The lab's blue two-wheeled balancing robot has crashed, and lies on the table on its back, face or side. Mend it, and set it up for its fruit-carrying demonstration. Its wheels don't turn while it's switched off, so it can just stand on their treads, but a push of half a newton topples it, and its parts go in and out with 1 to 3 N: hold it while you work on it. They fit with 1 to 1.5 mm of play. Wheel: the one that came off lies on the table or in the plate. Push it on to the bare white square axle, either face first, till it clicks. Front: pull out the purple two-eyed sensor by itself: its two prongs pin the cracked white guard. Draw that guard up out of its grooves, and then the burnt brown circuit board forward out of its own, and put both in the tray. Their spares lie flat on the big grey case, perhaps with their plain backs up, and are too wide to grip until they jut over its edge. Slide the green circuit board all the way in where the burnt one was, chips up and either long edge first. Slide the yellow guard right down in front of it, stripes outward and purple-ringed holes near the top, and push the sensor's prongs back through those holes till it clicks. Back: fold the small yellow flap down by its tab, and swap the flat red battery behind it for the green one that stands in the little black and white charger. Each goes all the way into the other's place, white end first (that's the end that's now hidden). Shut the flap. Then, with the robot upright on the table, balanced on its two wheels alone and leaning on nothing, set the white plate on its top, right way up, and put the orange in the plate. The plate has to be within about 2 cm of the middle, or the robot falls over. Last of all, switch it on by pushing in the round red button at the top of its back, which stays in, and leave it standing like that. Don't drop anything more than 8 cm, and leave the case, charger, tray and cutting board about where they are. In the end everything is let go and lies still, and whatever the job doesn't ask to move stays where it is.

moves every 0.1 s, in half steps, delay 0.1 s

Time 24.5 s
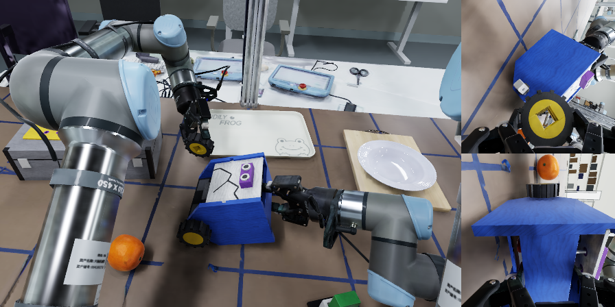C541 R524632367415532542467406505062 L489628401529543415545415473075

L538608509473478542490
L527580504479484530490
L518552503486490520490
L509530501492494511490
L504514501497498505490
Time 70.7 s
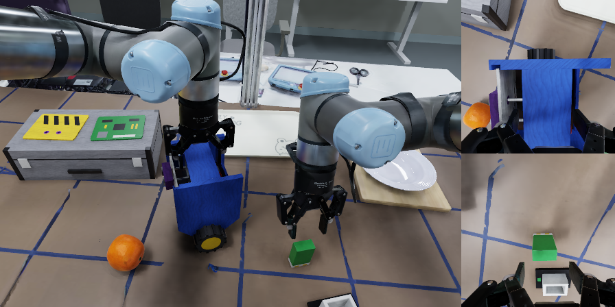C541 R547634342505597475598500522066 L489614371499600499596501526078

L500504500
hold
hold
hold
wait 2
L500498500500500500460
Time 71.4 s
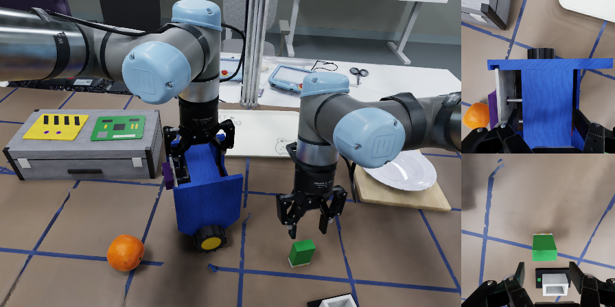C541 R547634342505597475598500522066 L489615371499600499596501526078

L500498500500500500460
L500498500500500500460
hold
L500498500500500500460
L500498500500500500460
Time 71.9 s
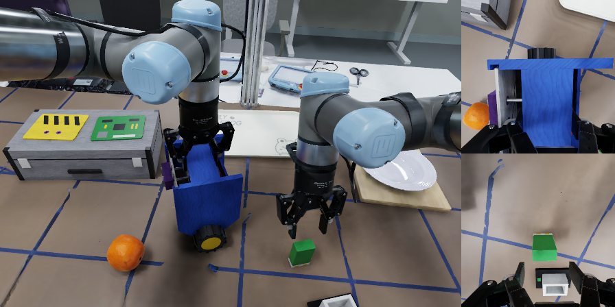C541 R547634342505597475598500522066 L489615371499600499596501526061

L500498500500500500460
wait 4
L501502503
L501504503
L499504502
L500504500
L500504500
L498504499
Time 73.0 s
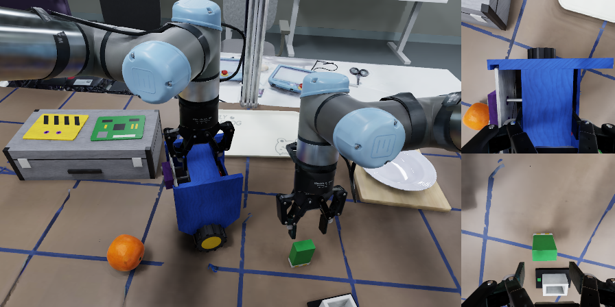C541 R547634342505597475598500522066 L489615371499600499596501526062

L498504499
L498504499
L498504499
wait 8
L499504497
L499504497
L499504497
L499504497
L499504497
L499504497
L499504497
L499504497
L499504497
L499504497
L499504497
L499504497
L499504497
L499504497
R498502499 L499504497
R496502502499496504500 L499504497
R488504506499490509500 L499504497
R482508512498482513500 L499504497
R476510517498474520500 L499504497
R467512523499466526500 L499504497
R461514529500460532500 L499504497
